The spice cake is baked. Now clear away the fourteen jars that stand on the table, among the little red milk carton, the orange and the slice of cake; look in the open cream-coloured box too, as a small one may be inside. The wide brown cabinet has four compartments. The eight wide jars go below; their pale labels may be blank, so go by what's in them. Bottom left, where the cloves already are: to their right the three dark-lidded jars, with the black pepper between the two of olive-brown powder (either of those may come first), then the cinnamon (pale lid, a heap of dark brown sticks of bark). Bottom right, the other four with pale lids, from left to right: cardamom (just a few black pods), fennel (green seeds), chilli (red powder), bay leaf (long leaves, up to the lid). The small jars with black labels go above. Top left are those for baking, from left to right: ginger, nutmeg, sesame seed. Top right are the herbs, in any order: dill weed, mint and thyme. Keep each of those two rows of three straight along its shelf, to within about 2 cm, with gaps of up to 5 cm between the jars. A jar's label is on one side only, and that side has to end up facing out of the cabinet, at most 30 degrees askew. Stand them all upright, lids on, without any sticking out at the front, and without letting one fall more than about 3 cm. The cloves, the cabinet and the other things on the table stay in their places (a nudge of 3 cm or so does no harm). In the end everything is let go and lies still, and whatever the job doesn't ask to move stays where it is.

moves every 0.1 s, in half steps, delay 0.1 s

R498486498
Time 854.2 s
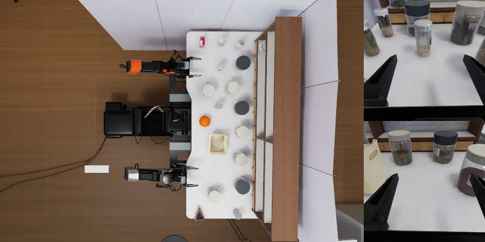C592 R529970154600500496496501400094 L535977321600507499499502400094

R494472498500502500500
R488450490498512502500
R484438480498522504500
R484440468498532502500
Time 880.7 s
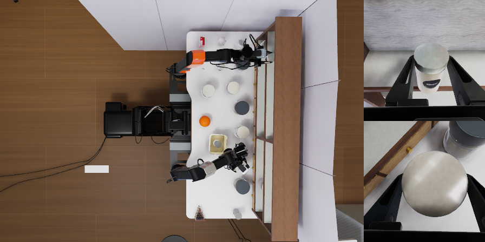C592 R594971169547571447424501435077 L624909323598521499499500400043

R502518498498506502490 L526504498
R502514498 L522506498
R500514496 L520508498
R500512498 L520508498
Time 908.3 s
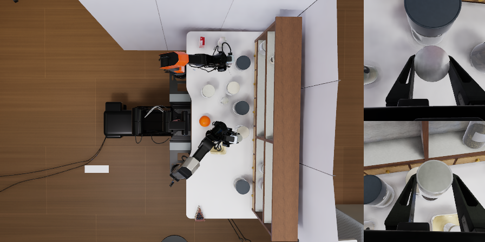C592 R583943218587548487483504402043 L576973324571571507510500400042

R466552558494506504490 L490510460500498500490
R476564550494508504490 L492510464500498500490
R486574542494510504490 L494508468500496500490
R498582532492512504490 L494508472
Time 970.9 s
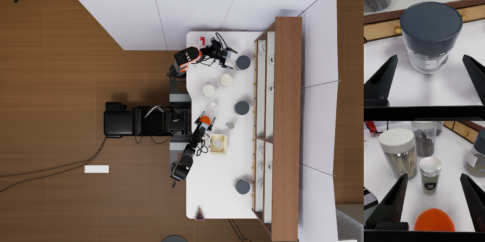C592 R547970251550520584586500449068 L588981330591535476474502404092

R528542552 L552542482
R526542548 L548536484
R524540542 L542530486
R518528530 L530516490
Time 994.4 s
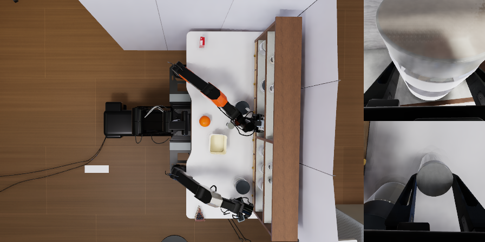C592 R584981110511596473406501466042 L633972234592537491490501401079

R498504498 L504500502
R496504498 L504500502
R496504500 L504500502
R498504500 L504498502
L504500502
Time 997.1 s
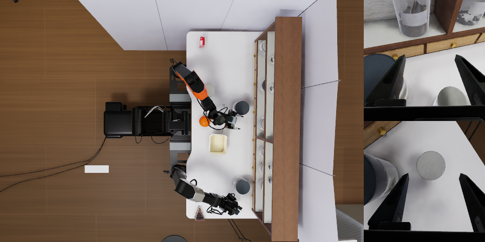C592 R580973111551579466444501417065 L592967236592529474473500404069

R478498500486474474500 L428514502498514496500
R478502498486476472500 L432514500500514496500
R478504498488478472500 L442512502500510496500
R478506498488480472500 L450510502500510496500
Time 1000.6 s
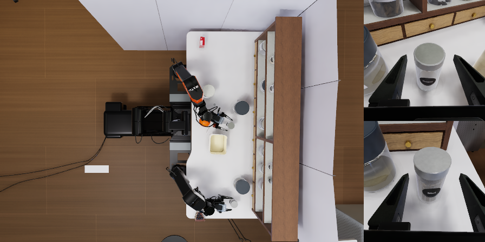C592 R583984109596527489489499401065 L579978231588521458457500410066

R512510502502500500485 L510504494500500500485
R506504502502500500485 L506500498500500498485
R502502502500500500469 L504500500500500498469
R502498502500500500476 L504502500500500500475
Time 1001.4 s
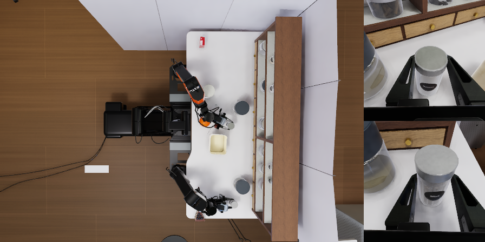C592 R585985110595530490489501401042 L581978231588522458457501410042

R512418510494498492490 L508428514496496498490
R512426512492498490490 L508446512496496498490
R506456508496498494490 L504472506
R504474506496498494490 L504486504
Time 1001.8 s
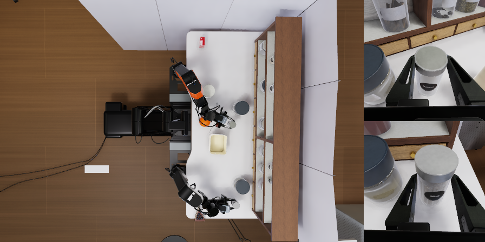C592 R586976111595530491490501401042 L581968233589522459458501409042

R502484502 L504492502
R502488502 L504492502
R502490502 L502492500
R502490502 L502492500
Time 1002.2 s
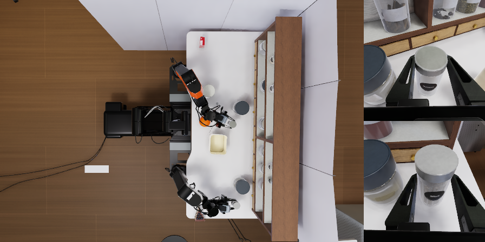C592 R586975111595529491490500400042 L582967233589522459458501409042

R502490502 L502494500
R500494500 L502496502
hold
hold
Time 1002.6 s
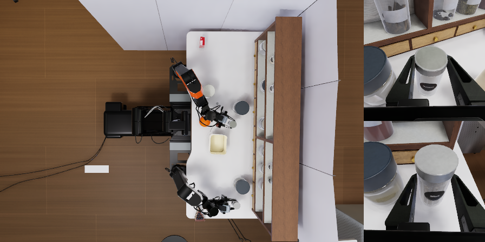C592 R586973111596528491490500400042 L582967233589521460458501409042

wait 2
R502492502 L500486504500498500490
R504486504 L500472510500496500490
R508466510 L502442526500492498490
R512450516 L504420538498488500490
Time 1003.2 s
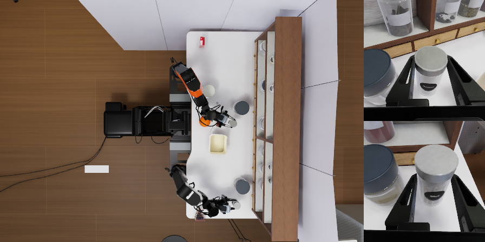C592 R587972112595529491491501400042 L582962236590522463461502408042

R516428520498498498490 L510408550498486498490
R518418524498496498490 L514408556498486498490
R518414526 L518424562498488500490
R518414530496496496490 L522434562498490500490
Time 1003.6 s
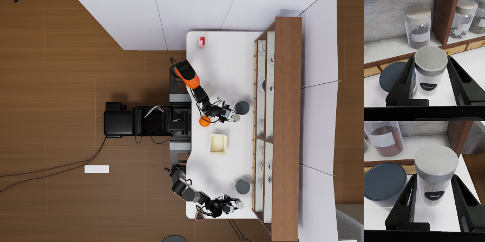C592 R590961115595530493492501400042 L584947245593521470469501405042

R520416532496496496490 L524444562500490500490
R520418532 L524450562500490500490
R520422536498496498490 L522452560500492500490
R522422538 L522454560500492500490
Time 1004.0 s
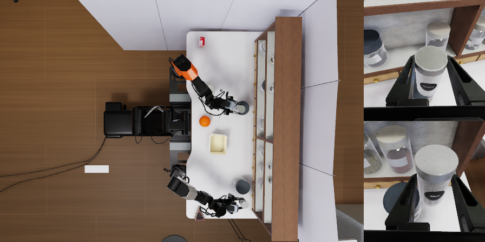C592 R594945122596529494494501400042 L589935259595521477477500403042

R522424536 L522454558500490500490
R522424536498496498490 L524456558500490500490
R524428538 L524458558500492500490
R526428536 L522458560500492500490
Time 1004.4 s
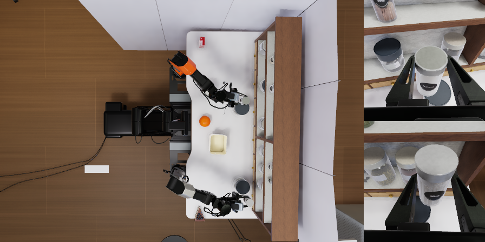C592 R598932128596528496495500400042 L593927269596521482482500402042

R528434536500496500490 L522458558500492500490
R532438534 L522458558500492500490
R534450528 L524460558500492500490
R534460526500496502490 L522460556500492500490
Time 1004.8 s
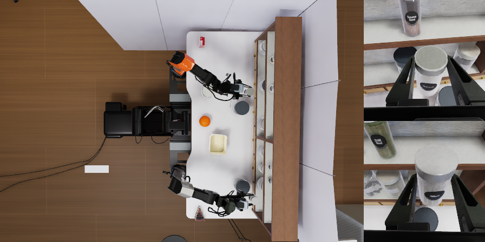C592 R602917135596527497497500400042 L598919280597521488487500401042

R538474522 L524460556502492500490
R542480516 L526462556502492500490
R546498510 L530468556500490502490
R548510504 L532470554500490502490
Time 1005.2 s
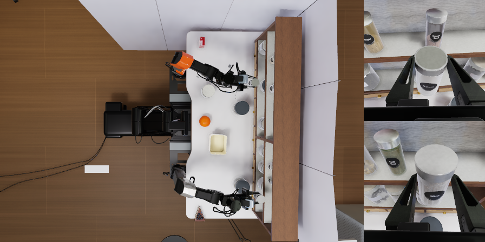C592 R608909139596526499499500400042 L603909293598520494494500400042

R550522498 L538470552500492500490
R550524498 L542472552500494500490
R548522498 L548488538
R544520498 L552500522502496502490
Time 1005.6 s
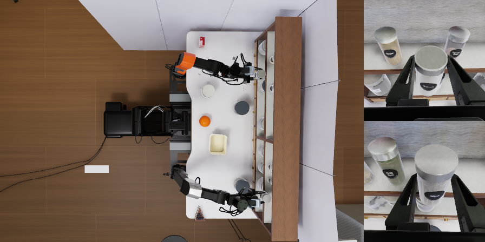C592 R615911139596527499499500400042 L609904302598519498498499400042

R538520496 L556514506
R534518496 L558520500
R532516498 L552520498
R528516498 L546516498
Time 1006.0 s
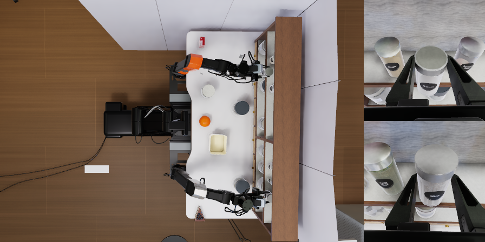C592 R621913139596527499499500400042 L619905304598520499499500400042

R520514500 L528510498
R518512498 L524510498
R516510498 L522506498
R514510498 L518508498
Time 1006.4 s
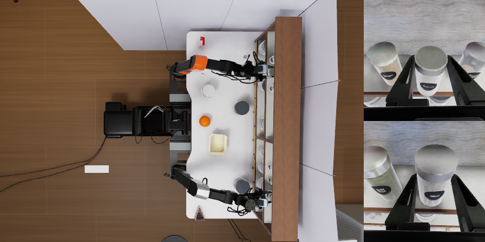C592 R625914139596528499499500400042 L624906304598520499499500400042

R512514500 L518512498
R512512500 L518512498
R512512500 L516510498
R512512498 L516514498
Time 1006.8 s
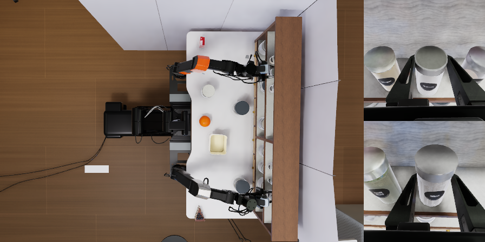C592 R626915139596528499499500400042 L628907304598520500500500400042

R510512498 L514514498
R508512498 L510510498
R506512498 L508512498
R506512500 L506514498
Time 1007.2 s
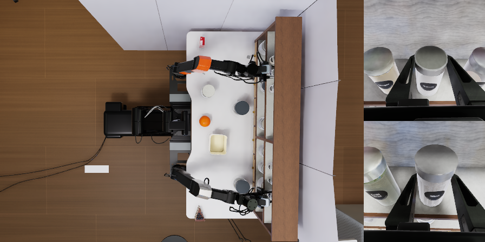C592 R627916138596528499499500400042 L629908304598520500500500400042

R504510500 L506512498
R504508500 L504510498
R502506498 L502506498
R502504498 L502506498
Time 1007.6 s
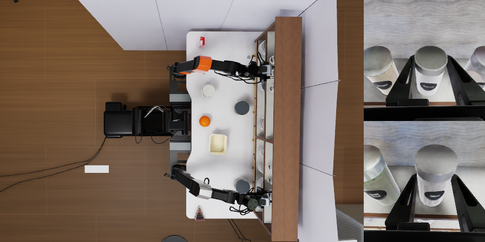C592 R628917138596528499499500400042 L630909304598520499499500400042

R502504498 L502506498
R502504500 L502504498
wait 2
L500502500500500502514
L500502500500500500513
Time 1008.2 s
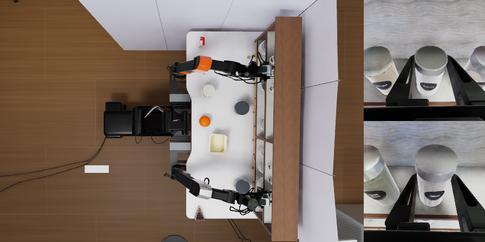C592 R628917138596528498498500400042 L630909304598521499499500400045

L490500500500500500509
L482502500
R500500500500500500514 L462494500
R500500500500500500513 L448490500
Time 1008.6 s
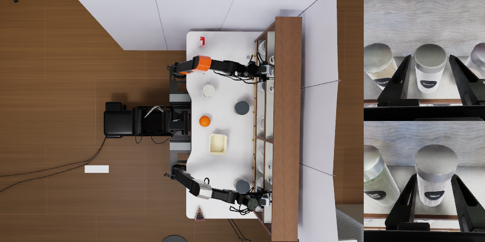C592 R628916138596528498498500400045 L627909304598521500499500400054

R496500500500500500510 L446506490500506502500
R492500500 L452526484500514506500
R482498500 L460550476500520508500
R472494500 L464560476500520508500
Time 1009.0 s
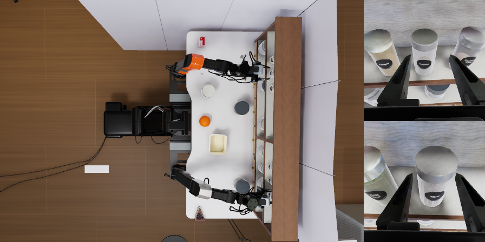C592 R627916139596528498498500400054 L619911302597522493493500400054

R460490498 L466564476502520508500
R450486498 L466564474502522508500
R446484500 L468564474502522506510
R444482496 L472566478502522506510
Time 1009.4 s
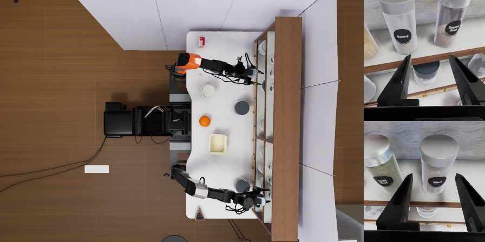C592 R620916140596528499499500400054 L612924295593526475474501403058

R444484496 L472566478500522506512
R444486496 L472566478500520504508
R444486496498500498508 L470566478502522504512
R444486496498500498508 L470566478502522504509
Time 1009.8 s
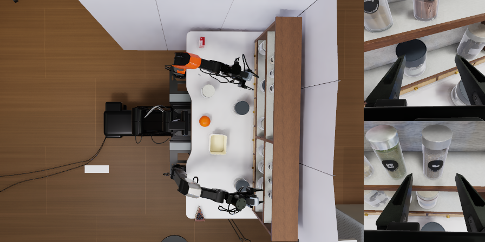C592 R612915140596528499499500400056 L607935290588528462460500408072

R446488496498500498509 L472566478500522504512
R448490498498500500505 L472566476502522504508
R450492498500500500505 L472566478502522504510
R454492498 L474566478502524506507
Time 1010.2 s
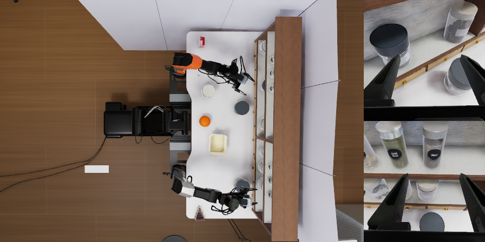C592 R602913140596528499499500400067 L600948284579529446443501418088

R458494496 L474568478502524506505
R462494496 L476572478502524506500
R466494496 L474570476502524506500
R468496498 L476570476502522506500
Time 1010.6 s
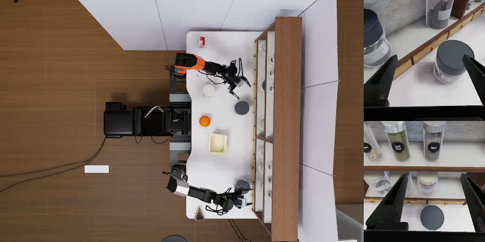C592 R596912140596527499499500400068 L595960279567531433429501430092

R472498498 L478564478504520504500
R474498498 L480560478504520504500
R476498498 L484548480502518504500
R478498498 L488542482502514506500
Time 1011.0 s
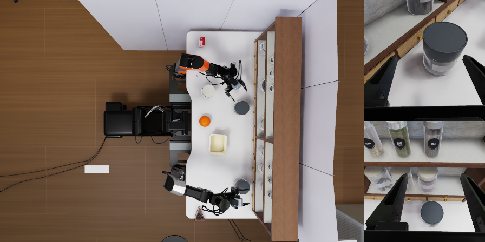C592 R592912140596527499499500400068 L592969275558533426421502439092

R484500496 L492526488500508504500
R486500496 L494522488500506502500
R486502496 L494524488500508502500
R488502498 L494522490502506504500
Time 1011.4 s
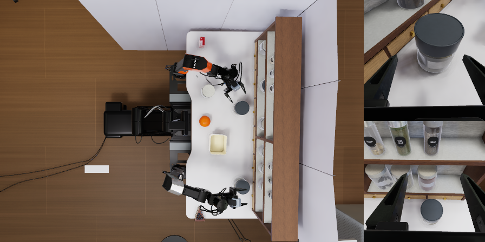C592 R590911140596527499499500400068 L591975272552534422416501445092

R488502498 L496520492502504504500
R488502498 L496516490500506502500
R488502498 L496518490
R488500498 L496518492502504502500
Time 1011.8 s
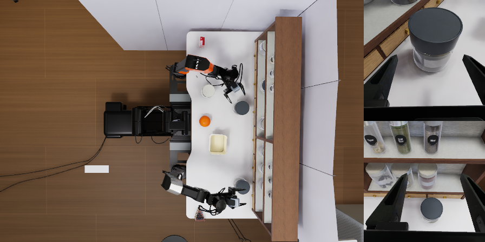C592 R588911140596527499499500400068 L590977271549535420415501448092

R488500498 L494516490502506502500
R492500496 L496512494
R494502498 L498510494
R494502498 L498510494
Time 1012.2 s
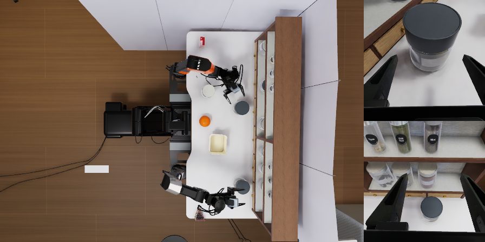C592 R587911140596527499499500400068 L590979270548535419414501450092

R494502498 L498508496
R494502498 L498508498
R496502498 L498504498
L498504498
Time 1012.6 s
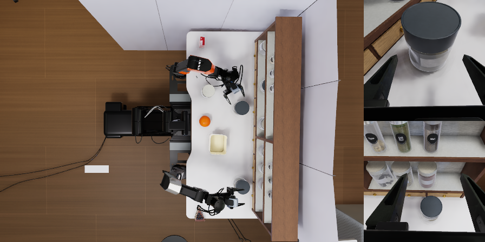C592 R586911140596527499499500400068 L590980270547535419413501450092

L498504500
L498504500
L498504500
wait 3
L508514484500502500500
L518526468
L524538454
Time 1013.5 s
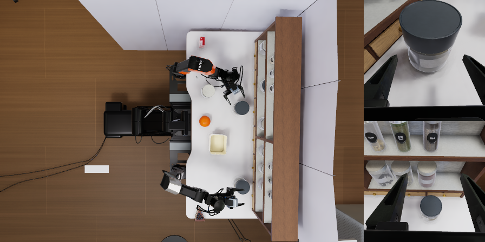C592 R586911140596527499499500400068 L590982268547536419413501450092

L528538450
L524532454
L522526460
L516512472
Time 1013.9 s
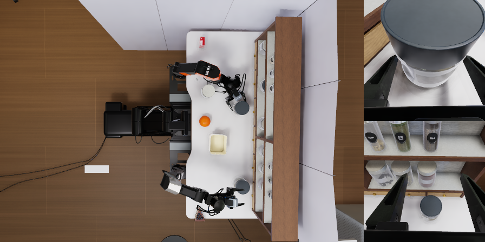C592 R586911140596527499499500400068 L595990259546537419413500450092

L510506484
L508498494
L506496496
L504496498498500500478
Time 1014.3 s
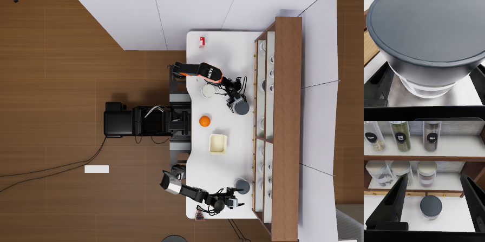C592 R586911140596527499499500400068 L596991256546536419413500451092

L502496498498500500478
L502484500500500498487
L502472500500500498487
L502454502500496498487
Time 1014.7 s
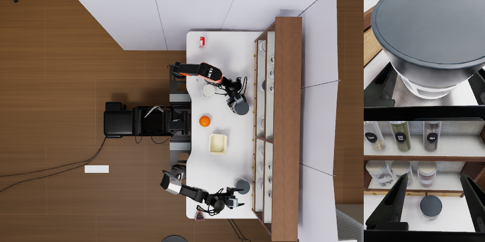C592 R586911140596527499499500400068 L596991256545538419413499451084

L506438502498490496490
L504442502496488494490
L502460500498490494490
L500480500500494498490
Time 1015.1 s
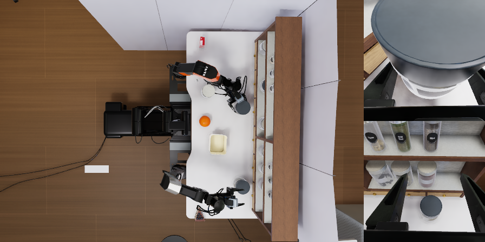C592 R586911140596527499499500400068 L597984257551537423417500445084

L498488498
L500488500
L500488500
L502488500
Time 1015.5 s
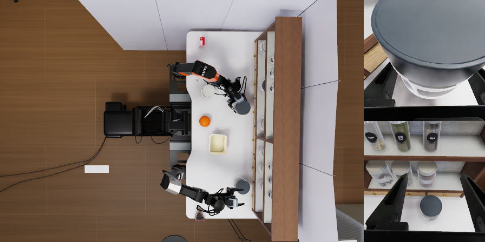C592 R586911140596527499499500400068 L597983257552538424418499443084

L502488500
L502490500
L502492500
L502494500
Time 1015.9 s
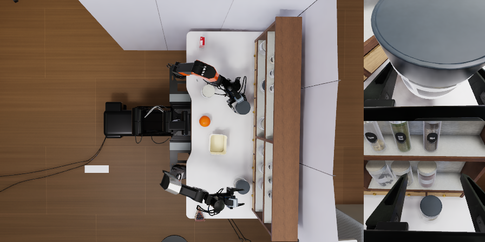C592 R586911140596527499499500400068 L597982257553537424418500443084

L502496500
hold
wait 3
L500496502500496500490
L500492504500490500490
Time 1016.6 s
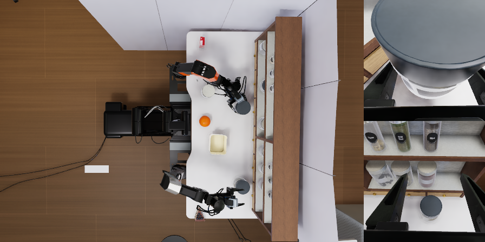C592 R586911140596527499499500400068 L597982257554537424418500442084

L500482508500478498490
L496476508500470498490
L494472510500468500490
L494470510500466500490
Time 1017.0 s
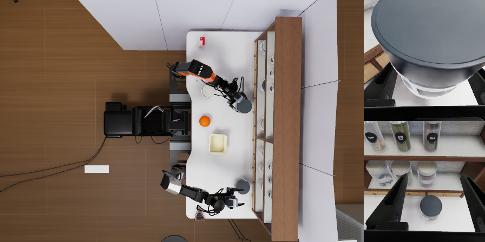C592 R586911140596527499499500400068 L598977260567536435430500428084

L494470512500466500490
L494472510502466500490
L500472510502466502490
L502470506500466500490
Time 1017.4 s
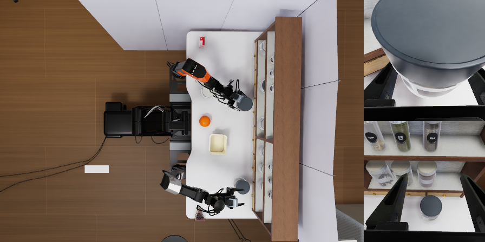C592 R586911140596527499499500400068 L599971264583537458455500411084

L510472508500466500490
L516476506502468500490
L536486502502474500490
L552496496500482500490
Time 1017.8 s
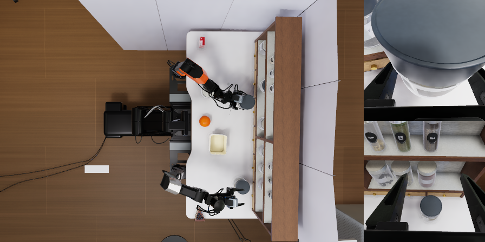C592 R586911140596528499499500400068 L603964266591535479477500403084

L564514494502490502490
L568522494
L570524496
L568524496
